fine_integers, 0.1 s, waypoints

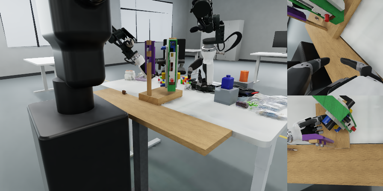R 404 -237 166, -18 77 -61, 57 -42 -70, 20, tips -3 116 203, -4 156 209, -13 120 143, -34 125 145, -52 130 146. L 467 18 176, 49 -87 1, 30 16 -94, 36, tips 11 107 207, 12 163 212, 20 120 144, 41 126 145, 59 131 145. Camera -231 -769 348, 55 78 -30, 81 -58 -1
40428,-23744,16565,-20940,-7711,-1328,1977,-315,11578,20308,-386,15645,20868,-1274,12022,14334,-3385,12469,14472,-5184,13038,14608,46664,1811,17605,-1583,18623,-17189,3612,1055,10672,20687,1227,16325,21201,2024,11964,14403,4060,12557,14503,5851,13077,14548

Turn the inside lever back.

40428,-23744,16565,-20961,-7682,-1427,2563,-317,11642,20292,-384,15587,20842,-1274,12022,14334,-3385,12470,14470,-5184,13038,14608,45687,2507,16405,-1407,19061,-17642,3968,1060,10835,20661,1227,16300,21193,2023,11966,14396,4060,12558,14503,5851,13077,14547
